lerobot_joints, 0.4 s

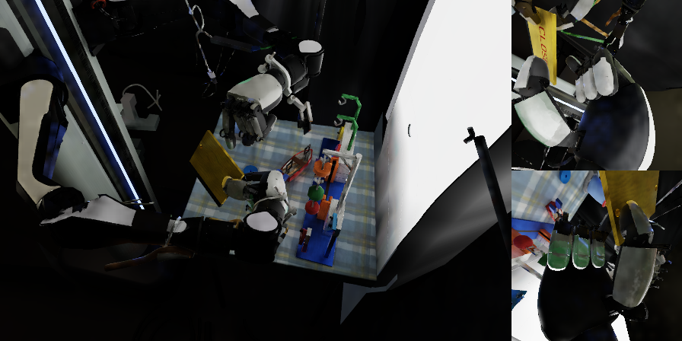R joints -9 -65 99 -113 76 98, 360 -158 211, -80 60 7, -49 -71 51, 6, tips 50 93 66, 58 70 74, 27 85 -4, 45 78 -12, 57 81 -32. L joints -1 -94 100 87 -84 -15, 369 -103 274, -57 -20 -80, -42 -76 50, 32, tips 37 -102 73, 40 -47 80, 18 -76 6, 34 -76 -8, 48 -75 -21. Camera 505 -573 815, -13 59 -79, 98 21 0
{"right_j1.pos": -8.6, "right_j2.pos": -65.0, "right_j3.pos": 98.8, "right_j4.pos": -112.7, "right_j5.pos": 75.5, "right_j6.pos": 97.9, "right_grip.pos": 6, "right_thumb_x.pos": 49.9, "right_thumb_y.pos": 93.3, "right_thumb_z.pos": 65.6, "right_index_x.pos": 57.6, "right_index_y.pos": 69.9, "right_index_z.pos": 74.1, "right_middle_x.pos": 27.1, "right_middle_y.pos": 85.0, "right_middle_z.pos": -4.5, "right_ring_x.pos": 44.9, "right_ring_y.pos": 78.1, "right_ring_z.pos": -12.2, "right_little_x.pos": 56.7, "right_little_y.pos": 80.6, "right_little_z.pos": -31.7, "left_j1.pos": -1.3, "left_j2.pos": -94.3, "left_j3.pos": 99.9, "left_j4.pos": 87.2, "left_j5.pos": -83.8, "left_j6.pos": -14.6, "left_grip.pos": 33, "left_thumb_x.pos": 36.9, "left_thumb_y.pos": -101.7, "left_thumb_z.pos": 73.2, "left_index_x.pos": 40.1, "left_index_y.pos": -47.0, "left_index_z.pos": 79.9, "left_middle_x.pos": 18.4, "left_middle_y.pos": -76.1, "left_middle_z.pos": 5.5, "left_ring_x.pos": 33.7, "left_ring_y.pos": -75.6, "left_ring_z.pos": -7.8, "left_little_x.pos": 48.5, "left_little_y.pos": -75.3, "left_little_z.pos": -21.1}

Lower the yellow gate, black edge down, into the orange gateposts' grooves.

{"right_j1.pos": -6.4, "right_j2.pos": -65.9, "right_j3.pos": 100.0, "right_j4.pos": -114.3, "right_j5.pos": 76.1, "right_j6.pos": 96.4, "right_grip.pos": 0, "right_thumb_x.pos": 49.9, "right_thumb_y.pos": 93.4, "right_thumb_z.pos": 65.6, "right_index_x.pos": 57.6, "right_index_y.pos": 69.8, "right_index_z.pos": 74.2, "right_middle_x.pos": 27.1, "right_middle_y.pos": 85.0, "right_middle_z.pos": -4.5, "right_ring_x.pos": 45.0, "right_ring_y.pos": 78.1, "right_ring_z.pos": -12.1, "right_little_x.pos": 56.8, "right_little_y.pos": 80.6, "right_little_z.pos": -31.7, "left_j1.pos": -1.8, "left_j2.pos": -98.6, "left_j3.pos": 103.5, "left_j4.pos": 88.6, "left_j5.pos": -86.3, "left_j6.pos": -13.0, "left_grip.pos": 30, "left_thumb_x.pos": 36.8, "left_thumb_y.pos": -102.3, "left_thumb_z.pos": 73.3, "left_index_x.pos": 40.1, "left_index_y.pos": -46.4, "left_index_z.pos": 80.1, "left_middle_x.pos": 18.4, "left_middle_y.pos": -76.1, "left_middle_z.pos": 5.5, "left_ring_x.pos": 33.7, "left_ring_y.pos": -75.6, "left_ring_z.pos": -7.9, "left_little_x.pos": 48.5, "left_little_y.pos": -75.3, "left_little_z.pos": -21.1}
